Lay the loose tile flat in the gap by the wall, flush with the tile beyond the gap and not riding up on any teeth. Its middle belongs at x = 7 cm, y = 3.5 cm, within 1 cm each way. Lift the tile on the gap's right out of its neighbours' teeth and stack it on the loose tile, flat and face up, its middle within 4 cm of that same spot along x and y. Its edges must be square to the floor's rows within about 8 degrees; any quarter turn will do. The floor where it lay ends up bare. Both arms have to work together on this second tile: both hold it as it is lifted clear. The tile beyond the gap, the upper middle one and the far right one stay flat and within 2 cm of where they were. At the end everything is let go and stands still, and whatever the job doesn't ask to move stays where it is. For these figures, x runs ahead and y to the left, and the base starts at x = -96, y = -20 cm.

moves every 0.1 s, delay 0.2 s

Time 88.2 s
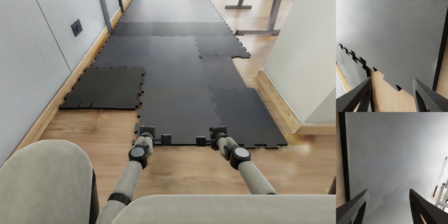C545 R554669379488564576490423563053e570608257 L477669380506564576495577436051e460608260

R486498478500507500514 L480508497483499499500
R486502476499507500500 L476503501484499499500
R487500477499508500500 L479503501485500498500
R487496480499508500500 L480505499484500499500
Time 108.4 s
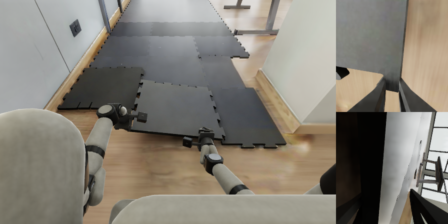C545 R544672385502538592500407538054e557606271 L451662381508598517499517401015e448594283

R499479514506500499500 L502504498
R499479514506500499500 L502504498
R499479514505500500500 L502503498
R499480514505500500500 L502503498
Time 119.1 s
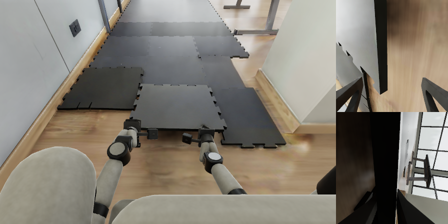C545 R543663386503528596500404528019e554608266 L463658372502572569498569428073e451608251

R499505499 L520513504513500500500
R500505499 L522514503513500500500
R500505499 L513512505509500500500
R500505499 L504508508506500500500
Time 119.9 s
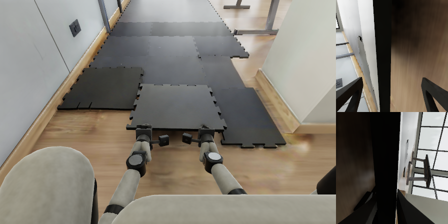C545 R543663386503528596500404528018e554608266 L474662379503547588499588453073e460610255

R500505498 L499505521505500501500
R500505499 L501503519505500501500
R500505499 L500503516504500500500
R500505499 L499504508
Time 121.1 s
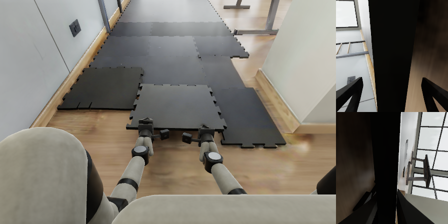C545 R543662386503528596500404528018e554608267 L474664393503533595499595468073e466604274

R500507498 L499503500
R500507498 L499504499
R500507497 L499504498
R500507497 L499504498
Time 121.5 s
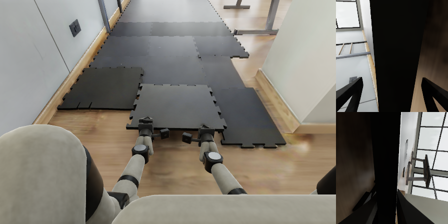C545 R543662386503527596500404527018e554608267 L474664394503532595499595468073e467604276

R500507497 L498505498
R500507497 L499503499
R500507497 L499502499
R500508497
R500508497
R500508497
R500508497
R500508497 L500501500500500500460
R500508497 L501500500500500500460
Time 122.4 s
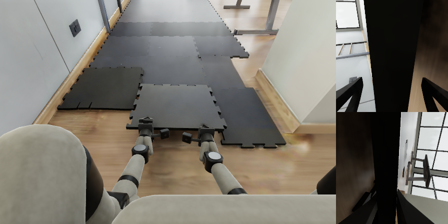C545 R543662387503527596500404527018e554608267 L474664394503533595499595467073e467604276

R500508497 L500500500500500500460
R500508497 L500501500500500500461
R500508497 L500502500500500500477
R500509496497501501490 L500504498499500499479
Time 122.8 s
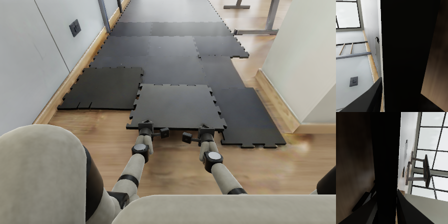C545 R543662387503527596500404527018e554608267 L474663395503531595499595469022e467604276

R500509496497501501490 L500505498499500499480
R500509496497501501490 L500505498499500500480
R500510496497501501490 L500505498
R501510496497501501490 L500505497
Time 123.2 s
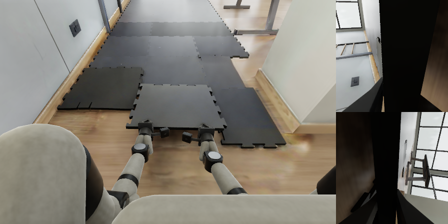C545 R543661387503527596500404527018e554608267 L474662395503531595498595469021e466603277

R501510496497501501490 L500505498
R501510496497501500490 L500505497
R501510496497501500490 L500505497
R501510495497501501490 L500505497
R501510496497501501490 L500504498
R501510496497501500490 L500504498
R501510496497501500490 L500504498
R501510496497501501490 L500504498
R501510496497501501490 L500504498
R501510496497501500490 L500504498
R501510496497501500490 L500504498
R501510496497501501490 L500503498
R501510496497501501490 L500504498
R501510496497501501490 L501503499
R501510495497501501490 L501503499
R501510496497501501490 L500504498
R501510496497501501540 L500503498
R501510495497501501540 L500503498
R502511495496501501534 L500503499
R506518490495502500513
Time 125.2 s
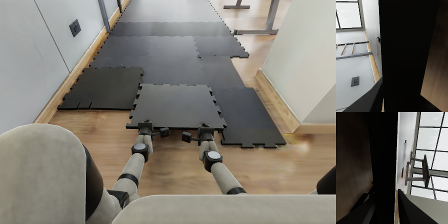C545 R541658389501525597500403525049e553608267 L474663395503531595499595469021e467603277

R508522488494502500500
R507519489495502500500
R506515491496501499500 L499498502
R505511494 L499497502
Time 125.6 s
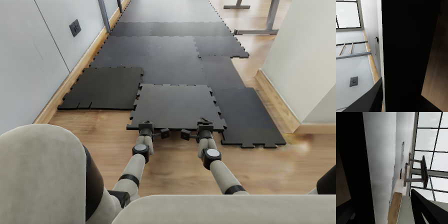C545 R541660388501526596501404526056e553608267 L474664394503532595498595468021e467603277

R504506497 L499497502
R503503499 L499497502
R502499499498500500500 L499497502
R502496499496500500500 L499497502
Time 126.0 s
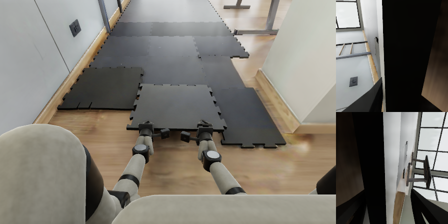C545 R541662387502529596501404529056e553608266 L474664394503532595498595468021e467603277

R501495505 L499497502
R497497511 L499497502
R498500513 L499496502
R499496515 L499496502
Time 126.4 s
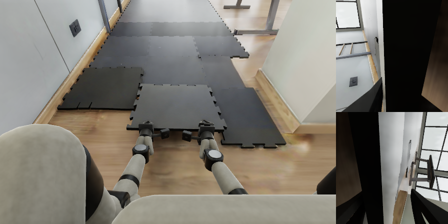C545 R543663387503533594499406533056e554608267 L474664394503532595498595468021e467603276

R499493515 L498496502
R498494509 L497496503
R498496507 L498496503
R499498508 L498496503
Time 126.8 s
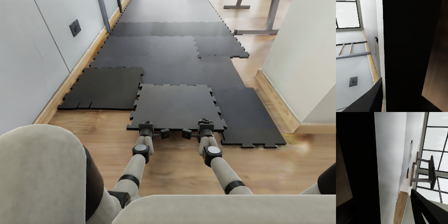C545 R543662392503533594500406533056e553606272 L474664394502532595498595468021e467604276

R499497510 L498496503
R499494511 L498496503
R498494508 L498496503
R498496505 L499496503
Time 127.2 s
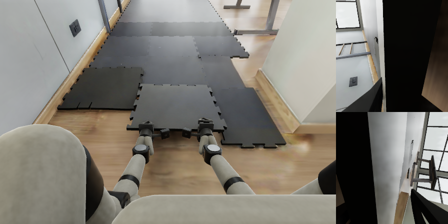C545 R543662394503533594500406533056e553605274 L474664394502532595498595468021e467604276

R499498502 L499496503
R499498502 L498496503
R499497502 L498496503
R499497502 L499495503
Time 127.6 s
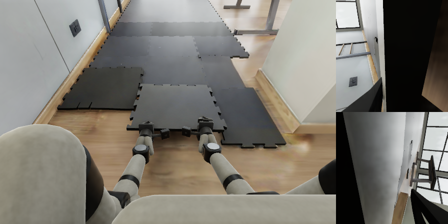C545 R543662394503533594500406533056e553604275 L474664394502532595498595468022e467604276

R499497502 L499495503
R500498502 L498495503
L498495503
L498495503
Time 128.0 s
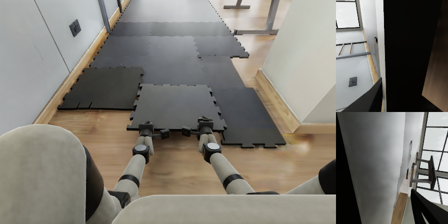C545 R543662395502532595500405532056e553604276 L474664394502532595498595468022e467604276

L498495503
L498495503
L498495503
R500501500500500500460 L498495503
R500502500500500500460 L498495503
R500498502501500500460 L498495503
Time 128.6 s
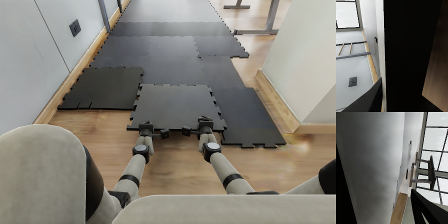C545 R543663394502534594500406534044e552604276 L474664394503532595498595468022e467604276

R499492507503500500475 L497495503
R498494507502500500476 L497496503
R498495507502499500477 L497496503
R498495507501499499478 L498496503
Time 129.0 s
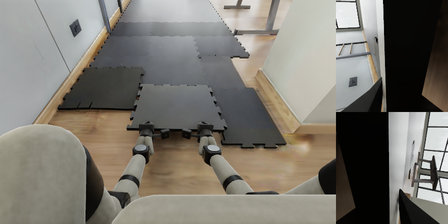C545 R543665393503533594501406533023e552604276 L474664394503532595499595468022e467604276

R498496507 L498496503
R499490507503499499490 L498490505504500500490e505501500
R499484507507499499490 L498484507508500500490e506500502
R499479508510499499490 L499478509511500499490
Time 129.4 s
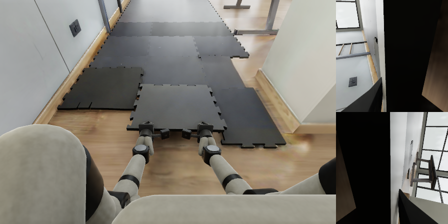C545 R543665393502531595501405531022e552603277 L474664394503531595499595469021e468604276

R499478507511499499480e493500502 L498475510512499500480
R499478507509499499482e494502498 L499475509511499500482
R500476507508500499483 L500473509510499500483
R500471508509500499484 L500469510511500500484
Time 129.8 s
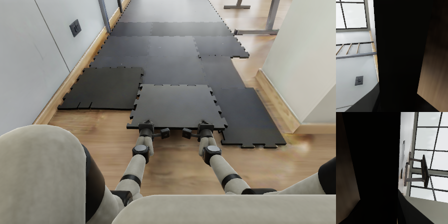C545 R543662393502524597501403524017e551604276 L475661394504525597499597475017e469604276

R501467510510499499484 L501466510512500500484
R502464512511499499490 L502463511513500500490
R503462513512500499490 L502460511514499500490
R505454511513500499490 L504453510514499500490e508506491
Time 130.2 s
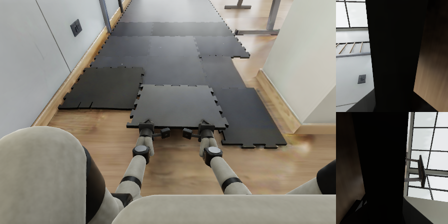C545 R544659392501520598501402520017e551606273 L475659394504521598500598479016e470605273

R508445511514499499490 L507444508515498501490e509508485
R511442510514499499490 L510440507516498500490
R513438511516499500490 L509438507517498501490
R509442515516500500490 L505440513517499501490
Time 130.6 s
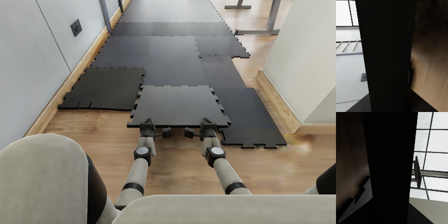C545 R547654390500518598499402518018e553608268 L478655390501520598501598480017e471608268

R503446519515501500490 L499443518517500502490
R499448521514501501490e495497509 L498445520517500502490
R500448521514501501490 L499445520517500502490
R499448521514501501490 L499445520517500502490
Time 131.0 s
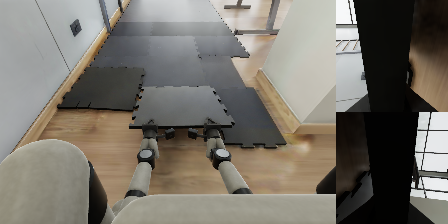C545 R548653389499517599499401517018e555609265 L480654389501520598501598480017e472609265

R499448521515500500490 L498445520517500502490
R500453519513500500490 L499451517516500502490
R500467514509500500490 L500465512511500501490
R500487506503500500490 L500485504505500501490
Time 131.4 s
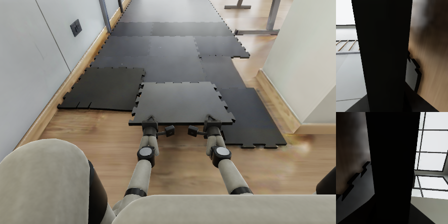C545 R548644392500507600499400507019e554608266 L479645393501510600501600490017e472609266

R500505499 L499503497
R501512495497500500490 L500511494
R501509497 L501508496
hold
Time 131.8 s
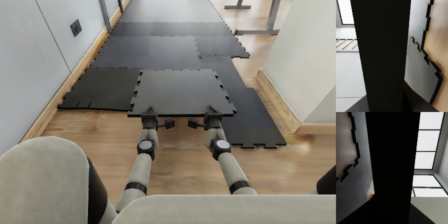C545 R548641394499505600500400505019e554608267 L479641394501506600501600494018e472608267

R500495503 L500494503
R500493503 L500493503
R500494503 L500493503
R500495503 L500495502
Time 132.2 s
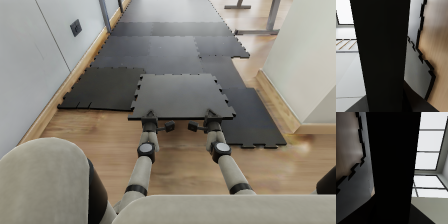C545 R548642393499506600500400506019e554608267 L479642393500506600500600494018e472608266

R501498502 L500497501
L500500500
hold
hold
